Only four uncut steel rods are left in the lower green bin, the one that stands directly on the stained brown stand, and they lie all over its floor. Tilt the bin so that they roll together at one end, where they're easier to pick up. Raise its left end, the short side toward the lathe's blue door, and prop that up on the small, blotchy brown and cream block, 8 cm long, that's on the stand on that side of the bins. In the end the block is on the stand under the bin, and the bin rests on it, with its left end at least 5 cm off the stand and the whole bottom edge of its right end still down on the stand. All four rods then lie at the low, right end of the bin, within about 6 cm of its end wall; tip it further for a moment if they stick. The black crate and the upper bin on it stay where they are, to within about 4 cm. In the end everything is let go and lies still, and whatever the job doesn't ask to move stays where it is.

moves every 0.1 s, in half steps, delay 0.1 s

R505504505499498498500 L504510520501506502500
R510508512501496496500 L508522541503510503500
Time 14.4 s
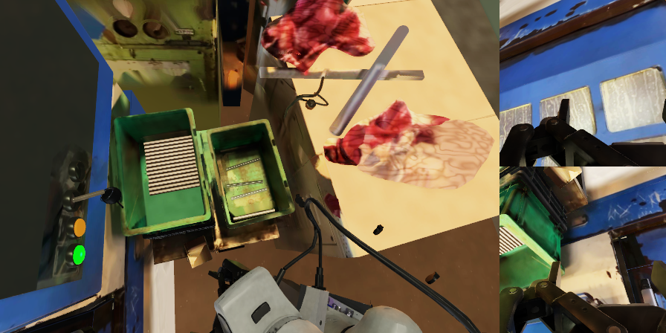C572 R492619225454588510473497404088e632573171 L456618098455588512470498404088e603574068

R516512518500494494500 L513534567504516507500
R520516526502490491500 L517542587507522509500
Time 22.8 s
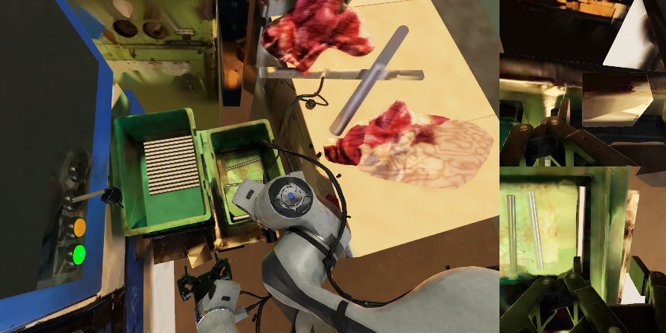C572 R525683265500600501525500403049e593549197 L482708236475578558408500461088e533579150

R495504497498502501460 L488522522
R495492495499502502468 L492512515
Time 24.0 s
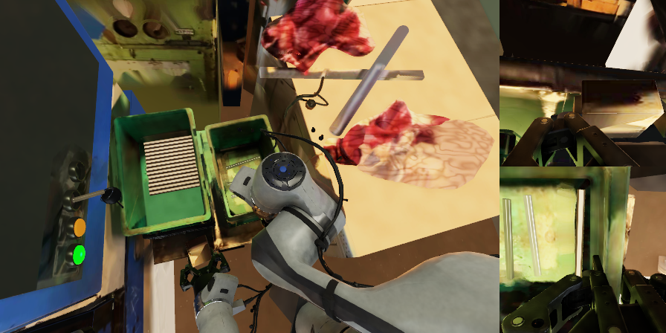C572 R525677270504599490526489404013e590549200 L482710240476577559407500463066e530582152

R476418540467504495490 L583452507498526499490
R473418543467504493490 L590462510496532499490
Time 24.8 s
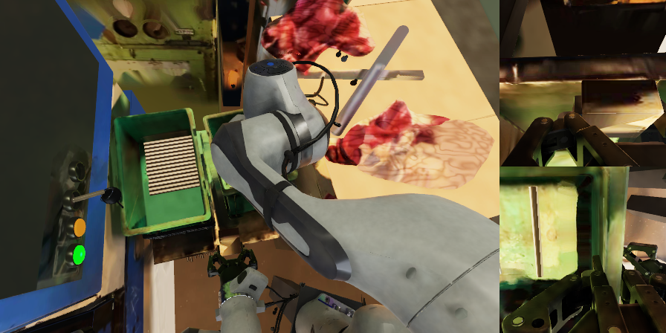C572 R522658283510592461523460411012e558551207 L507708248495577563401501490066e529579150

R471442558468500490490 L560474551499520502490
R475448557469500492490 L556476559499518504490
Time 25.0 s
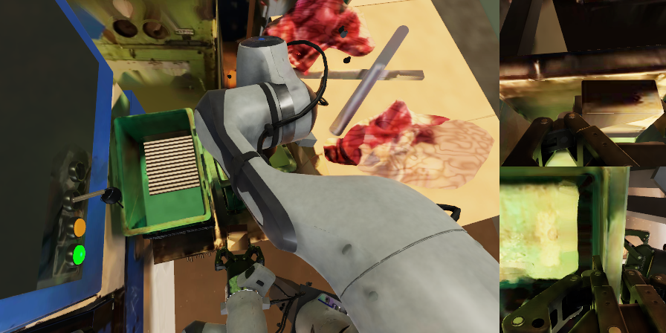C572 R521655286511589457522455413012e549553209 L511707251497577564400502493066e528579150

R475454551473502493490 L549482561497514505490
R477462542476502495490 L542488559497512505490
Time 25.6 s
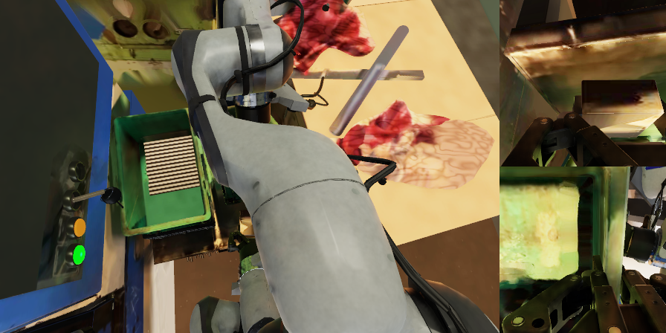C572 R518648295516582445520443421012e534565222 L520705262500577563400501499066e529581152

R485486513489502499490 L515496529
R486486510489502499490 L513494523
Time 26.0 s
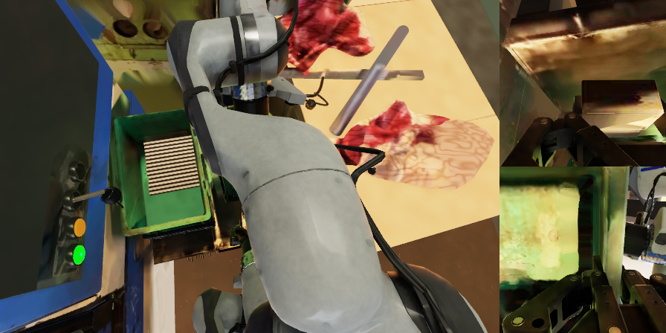C572 R518647297517580443520440422012e532568225 L521706265501577564400501500066e529583153

R487492499494504502490 L512492521
R489494499494504502490 L512492519
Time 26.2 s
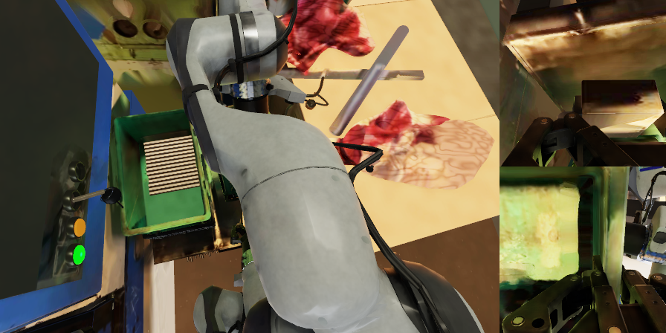C572 R518647298517580442520440422012e532569225 L522706266501577564400501500066e529584153

R489494499494504502490 L511492516
R489494499494504502490 L509492510
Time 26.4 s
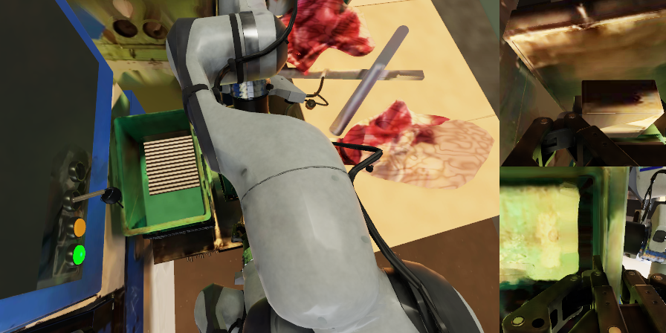C572 R518647298517580442520440423012e532569225 L522706267501577564400501501066e529584153

R489494499494504502490 L506492507
R489494499494504502490 L505492505
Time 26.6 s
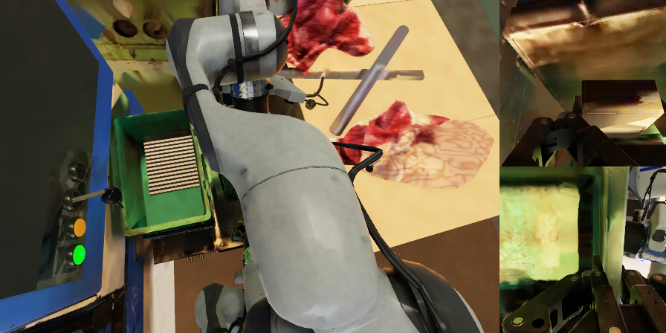C572 R518647298517580442520440422012e532569225 L522706268501577564400501501066e529585154

R489494499494504502490 L505492505
R489494497494504502490 L507492504
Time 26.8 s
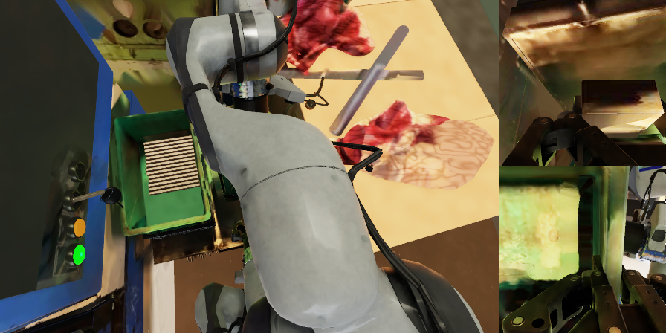C572 R518647298517580442520440423012e532569226 L522706268501577564400501501066e529585154

R489494497 L507492504
R492496494 L505492505
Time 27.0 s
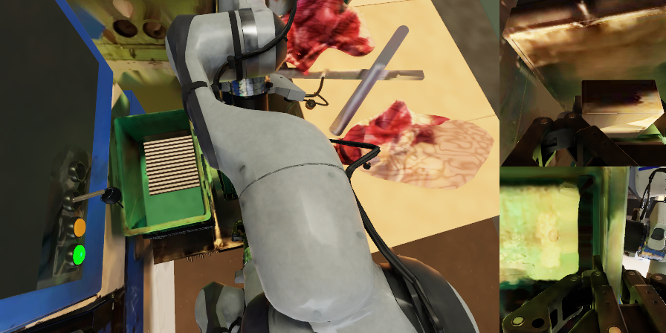C572 R517647298517579441519439423012e532570227 L522706268501577564400500501066e529585154

R493498491 L505492503
R493498491 L507494502
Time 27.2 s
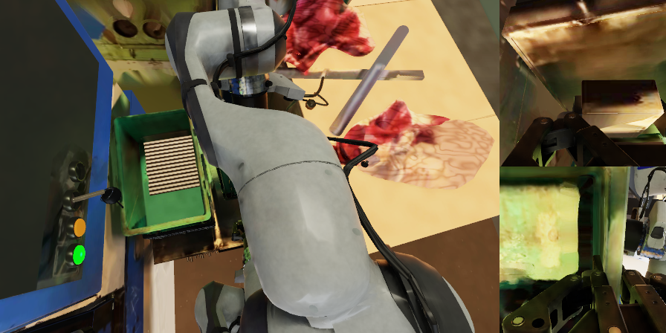C572 R517647299517579441519439423012e532571227 L522706268501577564400500501066e529585154

R495498491 L506494500
R495498491 L506494500
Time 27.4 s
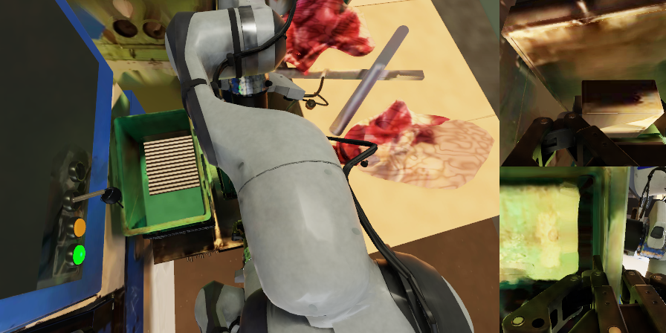C572 R517646299517579441519439423012e532571228 L522706268501577564400500501066e529585154

R495498491 L506494500
R495498491 L506494500
R495498491 L506494500
R495498491 L504494501
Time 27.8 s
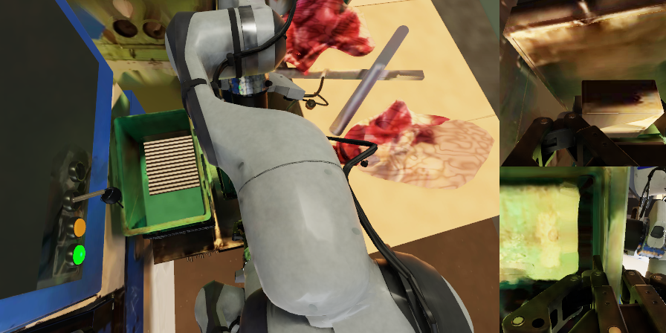C572 R517646299516579441519439423012e532571228 L523706268501577563400500502066e529585154

R495498491 L501494502
R495498491 L498494501
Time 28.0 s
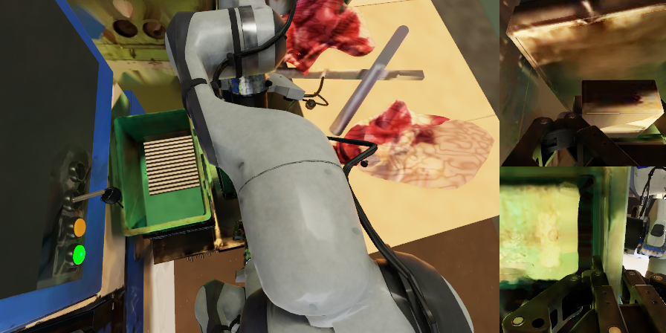C572 R517646299516579441519438424012e532571228 L523706269502578563400500502066e529585154

R496498493 L498494499
R498498492 L499496496
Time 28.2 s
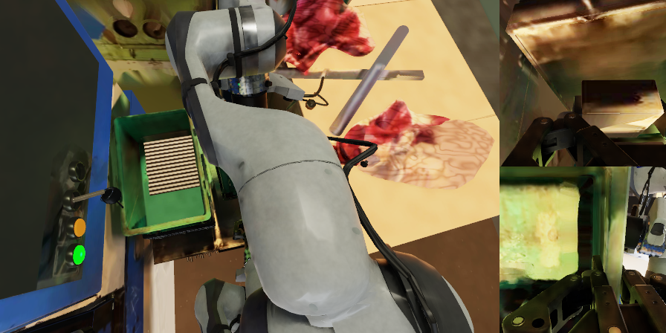C572 R517646298516579440519438424012e532571228 L523706269501578563400500502066e529585154

R498498492 L499496496
R498498494 L499496496
R498498494 L499496496
R498498494 L499496496
R498498494 L499496496
R498498494 L498498513
R498498494 L495500533
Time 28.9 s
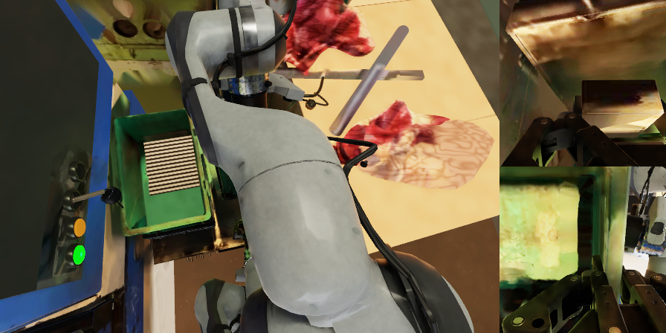C572 R517646298516579440518438424012e532571228 L523706269501578563400500502066e529585154

R498498494 L494500558
R498498494 L494504581
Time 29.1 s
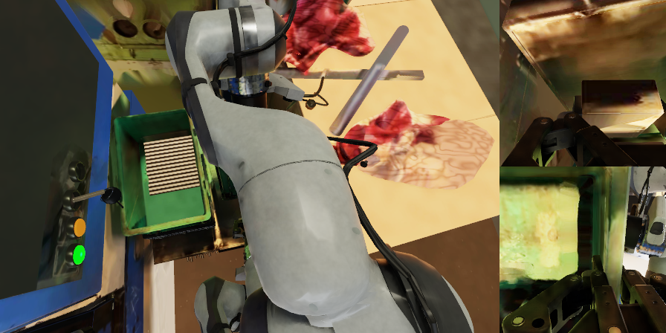C572 R517646298516579440518438424012e532571228 L523705270501578562400499502066e529585154

R498498494 L493512593
R501498496 L491520600
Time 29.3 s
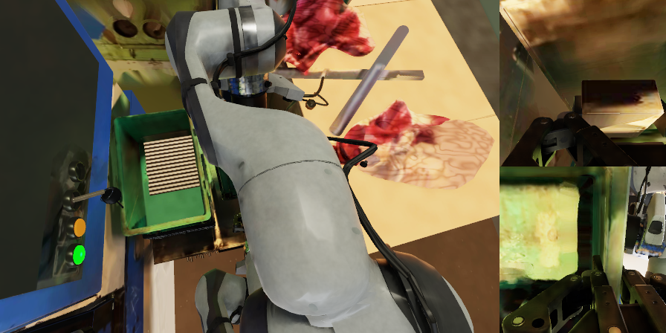C572 R517646298516578440518438424012e532571228 L523704275500579562400499501066e528586154

R501498496 L492536588
R501498496 L494548573504504499490
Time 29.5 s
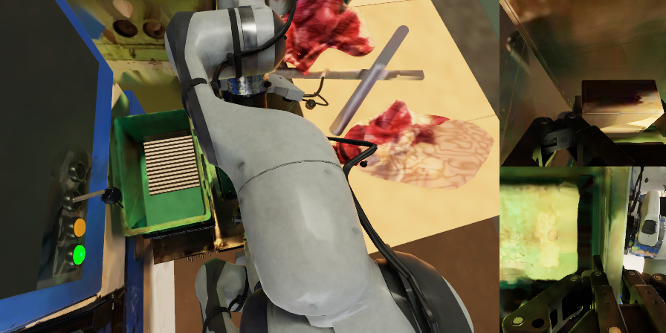C572 R516646298516578440518438424012e532571228 L522704281500579562400499500066e526590156

L498554551504506499490
L501554533504506499490
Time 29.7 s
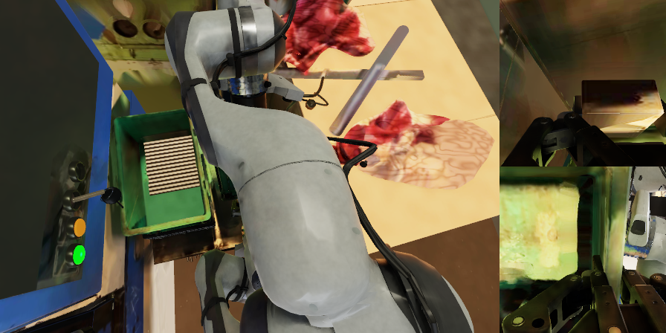C572 R516646298516578440518438424012e532571228 L521707286500578562400499500066e524595158

L504540520504506499490
L504524513
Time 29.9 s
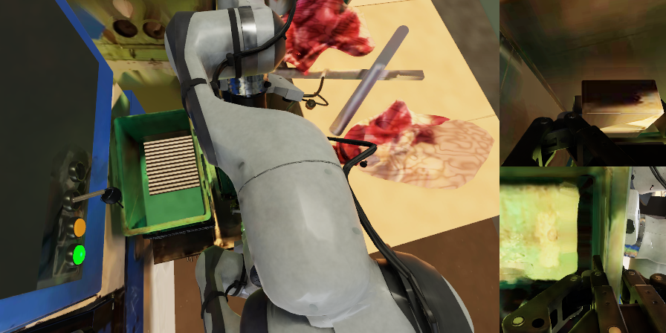C572 R516646298516578440518438424012e532571228 L521710287500579562400500500066e524598159

L503510512504506499490
L505506509
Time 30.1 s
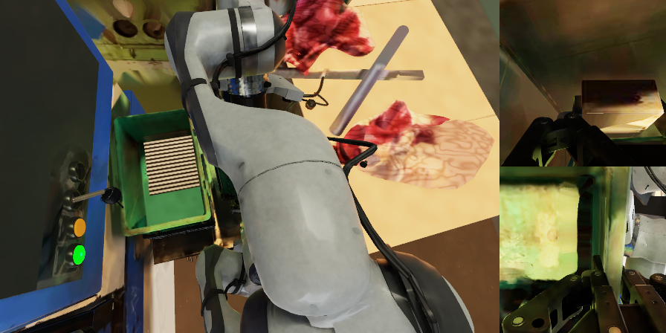C572 R516646298516578440518438424012e532571228 L521711288500578562400500500066e523600160

L504504501502506499523
L504504493502504499523
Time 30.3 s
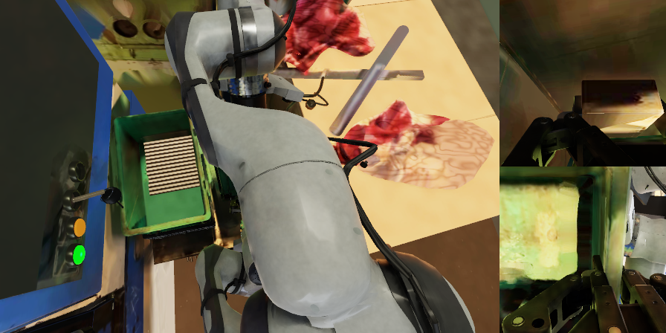C572 R516646298515578440518438424012e532571227 L521711288500578562400500500066e523600160

L505496476502504499523
L505490459502504499518
